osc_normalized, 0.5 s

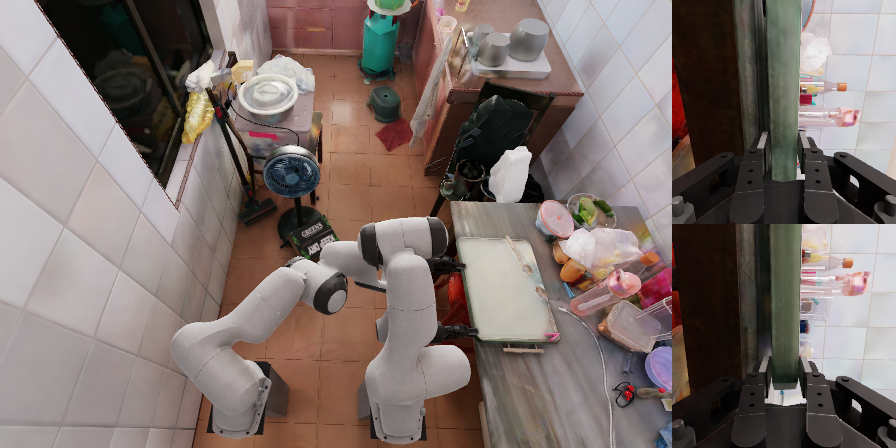R 184 -520 26, 3 -100 -2, 1 -2 100, 25. L 429 -517 23, -9 -100 -1, 1 -1 100, 25. Camera -131 -38 1259, 51 0 -86, 3 -100 2

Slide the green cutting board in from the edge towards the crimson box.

[-0.001, 0.016, -0.116, -0.001, -0.001, -0.004, -0.43, 0.003, 0.062, -0.109, 0.000, 0.000, 0.000, -0.43]
